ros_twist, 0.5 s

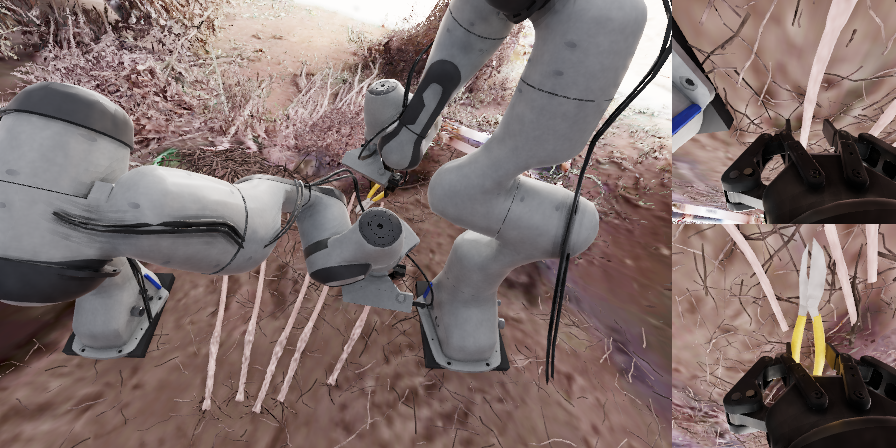R 364 -227 41, 9 -7 -99, 62 78 0, 49. L 74 -201 25, 34 -5 -94, 16 99 0, 48. Camera -406 -126 773, 65 3 -76, 3 -100 0

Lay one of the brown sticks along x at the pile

right_twist: {linear: {x: 0.024, y: -0.114, z: 0.053}, angular: {x: -0.01, y: 0.00, z: 0.00}}
right_gripper: {position: 0.009}
left_twist: {linear: {x: 0.000, y: 0.000, z: 0.000}, angular: {x: 0.00, y: 0.00, z: 0.00}}
left_gripper: {position: 0.000}
